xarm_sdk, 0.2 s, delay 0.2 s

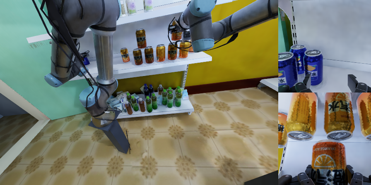R 504 75 898, 89 31 -34, -33 95 0, 67. L 343 828 827, 81 49 -31, 51 -86 0, 74. Camera -261 41 997, 70 37 -61, 34 -92 -17
right.set_servo_cartesian([504.5, 75.1, 898.2, 179.8, 69.9, -161.1])
right.set_gripper_position(649)
left.set_servo_cartesian([343.0, 828.3, 827.2, -179.5, -71.8, 30.5])
left.set_gripper_position(723)

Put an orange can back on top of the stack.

right.set_servo_cartesian([494.2, 105.2, 896.2, 180.0, 69.7, -161.0])
right.set_gripper_position(256)
left.set_servo_cartesian([343.0, 828.2, 827.2, -179.7, -71.8, 30.6])
left.set_gripper_position(718)
